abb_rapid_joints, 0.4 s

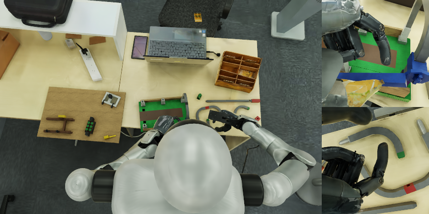R joints -38 -48 62 -91 -12 12 23, 321 -221 77, -34 53 -78, 94 16 -30, 29, tips 27 108 126, 18 144 135, 2 107 74, -19 110 78, -39 109 74. L joints -16 0 -49 -79 -43 9 16, 309 -38 95, 4 -64 -76, -100 -3 -3, 25, tips 55 -113 114, 57 -145 129, 28 -105 67, 7 -114 72, -12 -119 68. Camera -21 46 1323, 33 1 -94, 3 -100 0
T_ROB_R: MoveAbsJ [-38.1,-47.6,61.6,-91.3,-12.2,12.1,23.3], vmax, fine, tool0;
T_ROB_R: g_MoveTo 29.1;
T_ROB_R: Set_thumb [26.9,108.4,126.3];
T_ROB_R: Set_index [18.0,143.5,135.4];
T_ROB_R: Set_middle [2.0,107.2,74.1];
T_ROB_R: Set_ring [-19.5,110.1,77.6];
T_ROB_R: Set_little [-39.5,108.7,74.3];
T_ROB_L: MoveAbsJ [-15.7,0.1,-49.3,-78.8,-42.9,8.8,15.9], vmax, fine, tool0;
T_ROB_L: g_MoveTo 25.4;
T_ROB_L: Set_thumb [55.3,-112.8,113.9];
T_ROB_L: Set_index [57.5,-144.9,128.6];
T_ROB_L: Set_middle [28.3,-104.9,67.4];
T_ROB_L: Set_ring [7.2,-114.0,71.8];
T_ROB_L: Set_little [-12.5,-119.2,67.9];

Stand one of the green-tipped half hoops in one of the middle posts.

T_ROB_R: MoveAbsJ [-31.3,-50.1,67.2,-100.5,15.8,-1.8,38.6], vmax, fine, tool0;
T_ROB_R: g_MoveTo 28.9;
T_ROB_L: MoveAbsJ [-15.2,2.0,-49.0,-83.0,-42.2,6.9,17.3], vmax, fine, tool0;
T_ROB_L: g_MoveTo 31.0;
T_ROB_L: Set_thumb [55.4,-113.4,113.5];
T_ROB_L: Set_index [57.5,-144.8,128.6];
